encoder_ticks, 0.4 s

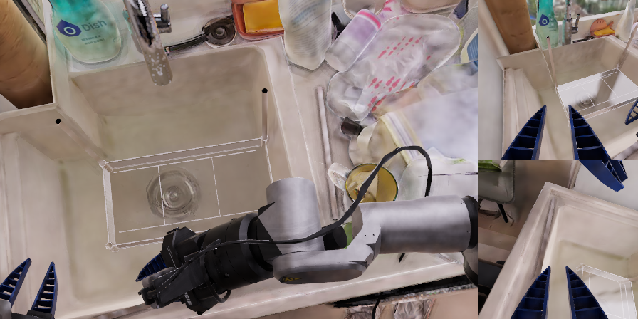R joints -56 -36 66 -111 113 -42 58, 252 153 50, -6 78 -62, 96 22 19, 20. L joints 58 61 16 -143 -154 -5 -113, 295 293 119, 85 -31 -42, -34 -94 1, 30. Camera 188 22 910, 26 -5 -96, -19 -98 0
1416,1637,2799,780,3330,1568,2711,20,2710,2739,2235,418,297,1989,762,30

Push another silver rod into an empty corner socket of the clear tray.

1492,1629,2774,748,3337,1572,2761,20,2710,2739,2235,418,297,1989,762,31
